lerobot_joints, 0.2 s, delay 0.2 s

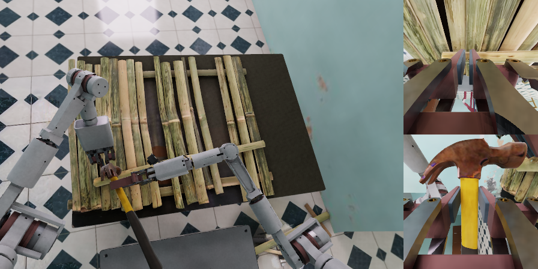R joints 123 -97 -113 -66 82 76 8, 389 175 171, -14 97 -21, 11 -19 -98, 25. L joints -130 -91 127 -68 -46 123 -51, 461 221 56, -51 -6 -86, 12 -99 0, 6. Camera 256 90 873, 34 -21 -92, -15 -97 17
{"right_j1.pos": 122.5, "right_j2.pos": -97.3, "right_j3.pos": -113.2, "right_j4.pos": -66.1, "right_j5.pos": 81.9, "right_j6.pos": 75.9, "right_j7.pos": 8.0, "right_grip.pos": 32, "left_j1.pos": -129.7, "left_j2.pos": -91.2, "left_j3.pos": 126.8, "left_j4.pos": -68.0, "left_j5.pos": -45.9, "left_j6.pos": 122.9, "left_j7.pos": -50.5, "left_grip.pos": 8}

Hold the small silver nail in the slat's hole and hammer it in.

{"right_j1.pos": 144.7, "right_j2.pos": -93.7, "right_j3.pos": -118.5, "right_j4.pos": -53.0, "right_j5.pos": 83.9, "right_j6.pos": 90.6, "right_j7.pos": -5.7, "right_grip.pos": 0, "left_j1.pos": -131.4, "left_j2.pos": -88.9, "left_j3.pos": 125.0, "left_j4.pos": -69.2, "left_j5.pos": -47.3, "left_j6.pos": 125.3, "left_j7.pos": -49.2, "left_grip.pos": 10}
